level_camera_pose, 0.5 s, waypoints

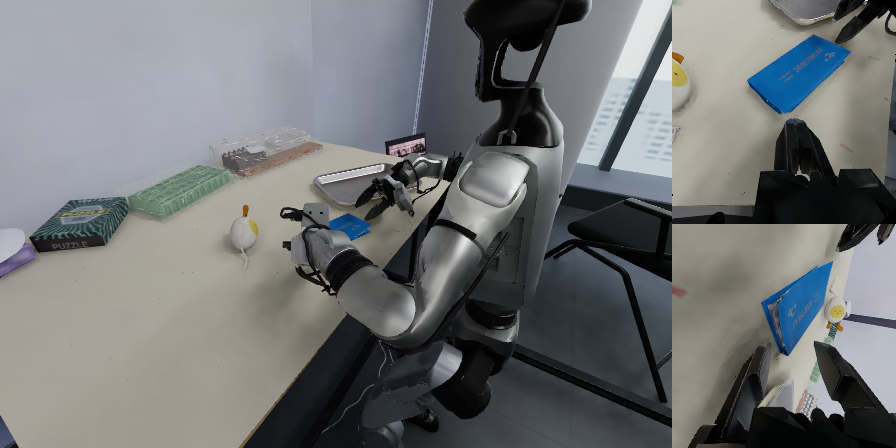R 69 404 712, -75 56 -35, -52 -83 -22, 46. L -32 408 545, 6 62 79, 100 -2 -6, 0. Camera 442, 0 53 85, 100 0 0
R517601428425556465448417478046 L492602386506562579600498494000

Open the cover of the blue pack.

R516602427425556465449417478046
